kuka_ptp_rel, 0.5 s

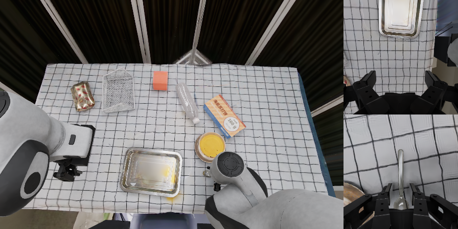R joints -8 1 10 -169 -34 166 92, 299 -228 22, -3 -13 -99, -98 21 0, 30. L joints -1 -39 -1 -153 0 111 44, 324 240 291, -4 1 -100, -100 1 4, 85. Camera 246 -22 855, 37 0 -93, 3 -100 1

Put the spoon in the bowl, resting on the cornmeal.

R: PTP_REL {A1 0.12, A2 0.04, A3 0.11, A4 0.19, A5 -0.25, A6 -0.46, A7 0.48}
R: GRIP(0.3)
